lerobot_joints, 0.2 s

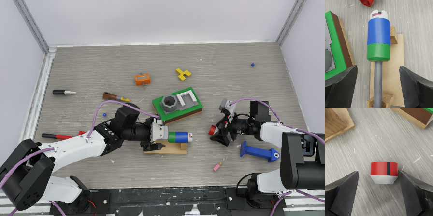R joints -3 80 26 -4 -54 -44, 252 -195 38, 35 80 -49, 87 -47 -14, 62. L joints -44 76 34 8 33 41, 206 9 105, 12 -87 -47, -95 4 -30, 64. Camera -182 16 959, 51 -1 -86, -3 -100 -1
{"right_j1.pos": -3.4, "right_j2.pos": 80.2, "right_j3.pos": 25.8, "right_j4.pos": -4.1, "right_j5.pos": -54.5, "right_j6.pos": -43.8, "right_grip.pos": 71, "left_j1.pos": -43.6, "left_j2.pos": 76.4, "left_j3.pos": 34.3, "left_j4.pos": 7.5, "left_j5.pos": 33.5, "left_j6.pos": 41.4, "left_grip.pos": 73}

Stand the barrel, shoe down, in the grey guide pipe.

{"right_j1.pos": -1.6, "right_j2.pos": 81.6, "right_j3.pos": 24.7, "right_j4.pos": 2.4, "right_j5.pos": -51.4, "right_j6.pos": -40.5, "right_grip.pos": 71, "left_j1.pos": -43.6, "left_j2.pos": 76.4, "left_j3.pos": 34.3, "left_j4.pos": 7.5, "left_j5.pos": 33.5, "left_j6.pos": 41.4, "left_grip.pos": 73}
